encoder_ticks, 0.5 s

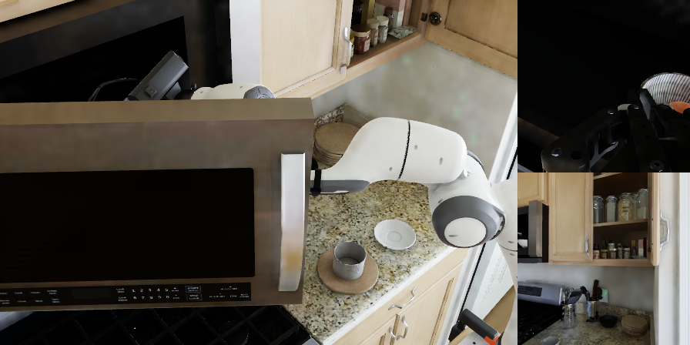R joints 41 31 7 -55 -38 145 -150, 652 602 667, 83 40 -40, 48 -87 14, 8. Camera -309 922 1353, 64 -42 -65, -55 -83 0
2512,2395,2131,1422,1611,3695,339,8

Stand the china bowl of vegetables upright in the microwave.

2513,2497,2136,1565,1618,3678,311,0
